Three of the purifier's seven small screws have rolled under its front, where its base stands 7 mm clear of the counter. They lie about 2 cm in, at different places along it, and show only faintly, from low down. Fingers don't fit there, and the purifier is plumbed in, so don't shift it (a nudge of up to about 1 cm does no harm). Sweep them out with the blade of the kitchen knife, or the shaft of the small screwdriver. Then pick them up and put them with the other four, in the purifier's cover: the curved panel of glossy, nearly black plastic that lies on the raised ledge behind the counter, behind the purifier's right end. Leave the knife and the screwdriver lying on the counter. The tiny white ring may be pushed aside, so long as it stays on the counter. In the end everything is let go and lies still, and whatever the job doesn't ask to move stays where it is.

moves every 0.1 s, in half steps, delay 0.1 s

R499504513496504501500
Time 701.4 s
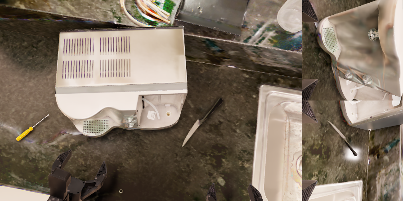C573 R563754266499557582600503498103e558686134 L457756285526557578595498469103e419686158

R497508525494508501500
R492508559489516504485e512568555
R491516582483524508485e505600591
R485508614483526508473
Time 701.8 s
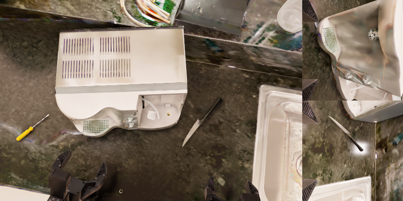C573 R563759271506565575599505487098e557694142 L457756285526557578595498469103e419686158

R484512624481530508480
R481510633482532510474e478598693
R481512633480532510482
R497520629475532505475e541544700
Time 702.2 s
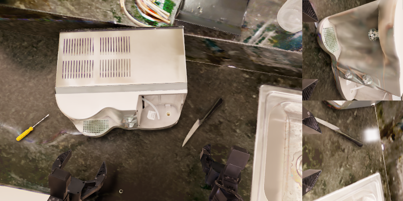C573 R559765292517578560593507464068e551714173 L457756285526557578595498469103e419686158

R494520636475534507482e534518699
R494528624479530507479
R492534606483524506487
R490536576487518505489
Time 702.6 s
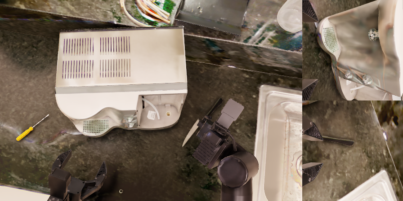C573 R558773316525589538580503441040e556717209 L457756285526557578595498469103e419686158

R494534559488514503494e518476582
R495526534492508502500
R503516522
R502508510
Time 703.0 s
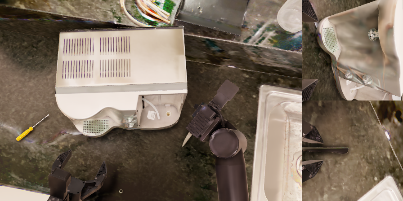C573 R557779324526591531576501435035e558714222 L457756285526557578595498469103e419686158

R501502504e514496507
Re513496505
R504498501
hold
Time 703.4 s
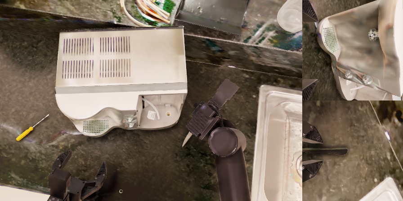C573 R557779324526591531576501435035e560713223 L457756285526557578595498469103e419686158

hold
R500504502
R501510504
R501514504
R501514504e527492513
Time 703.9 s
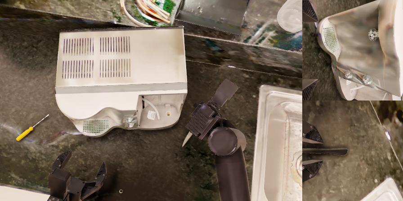C573 R557781325526591531576501435035e561713224 L457756285526557578595498469103e419686158

R499514504e535490513
R507514503
R502510502
R500508500
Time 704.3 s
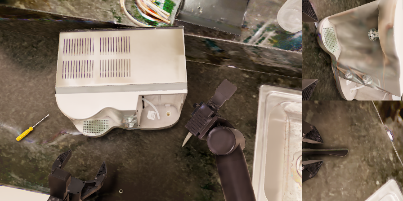C573 R557783326526591531576501435035e564712225 L457756285526557578595498469103e419686158

R500506500e522492510
R500506500e529490510
R506506501
R503508497
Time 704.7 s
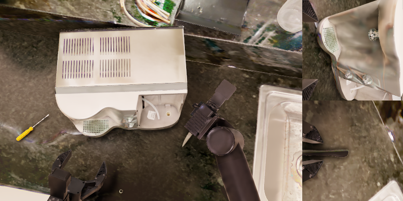C573 R556784326526591532576501435035e567711226 L457756285526557578595498469103e419686158

R503510495
R500500500
hold
hold
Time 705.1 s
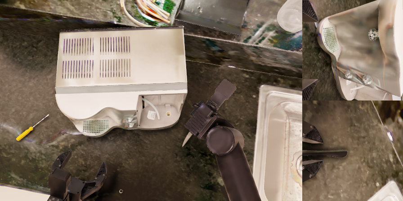C573 R557784326526591532576501435035e567711227 L457756285526557578595498469103e419686158

hold
R498496500500500500487
R498492500500500500487
R498492500502500502468
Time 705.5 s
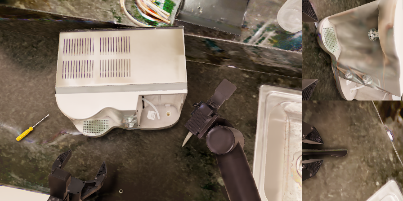C573 R557784326526591531576500435025e568710227 L457756285526557578595498469103e419686158

R500496500502500502474e512498499
R502502498500500500485e511498502
R504502499500500498487
R502502498500500498487
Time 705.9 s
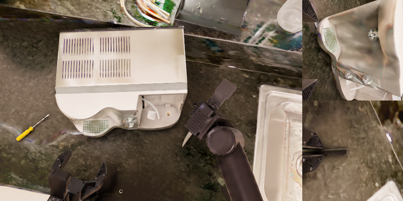C573 R556783327525591532576502436014e569710227 L457756285526557578595498469103e419686158

R502502498500500500487
R502494498
R501486496
R497476495
R494472493
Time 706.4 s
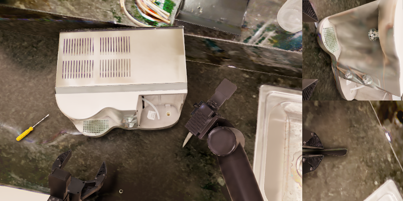C573 R556781326526591532576501435014e570710226 L457756285526557578595498469103e419686158

R495482495e518494500
R498494498e517494504
R505496503
R499496504
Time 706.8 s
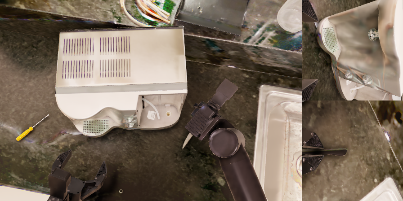C573 R556779325525591532576501435014e572710226 L457756285526557578595498469103e419686158

R498496502
hold
hold
hold
hold
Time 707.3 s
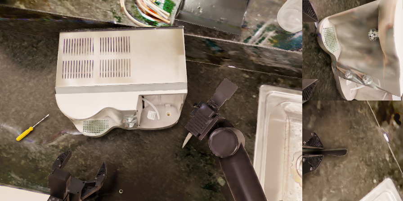C573 R556778325525591532576502436014e573710225 L457756285526557578595498469103e419686158

hold
R496500493500492500490
R490500484500484500490
R479500461498466498490
R470502445498450498490
R470500435500440498490
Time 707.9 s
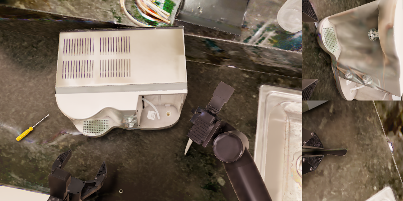C573 R551777319517591537589502455014e579709222 L457756285526557578595498469103e419686158

R468500427498436498490
R466500426498434498490
R464498428500434498490
R465498434499434496490
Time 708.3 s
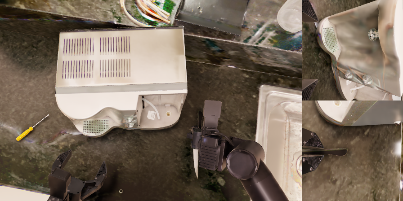C573 R543777305498591541600502501014e593704216 L457756285526557578595498469103e419686158

R465496440500434498490
R462496449502434498490
R461498451501434496490
R456498456500434498490
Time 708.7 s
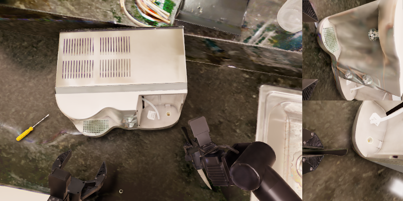C573 R534776293480591535588501548014e602697218 L457756285526557578595498469103e419686158

R455498463500434498490
R456500468502434498490
R453500471502434498490
R452500476502434498490
